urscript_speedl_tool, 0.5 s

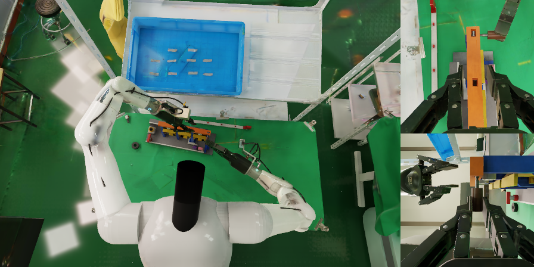R 46 1152 317, -83 0 56, 0 100 0, 13. L -29 1106 380, 64 76 -11, -19 1 -98, 31. Camera 1347, 1 95 30, 100 -1 0

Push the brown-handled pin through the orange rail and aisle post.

speedl(in_tool([0.022, -0.001, 0.009, 0.00, 0.00, 0.00]), a=5) # right
rq_move(255) # right
speedl(in_tool([0.000, 0.000, 0.000, 0.00, 0.00, 0.00]), a=5) # left
rq_move(171) # left
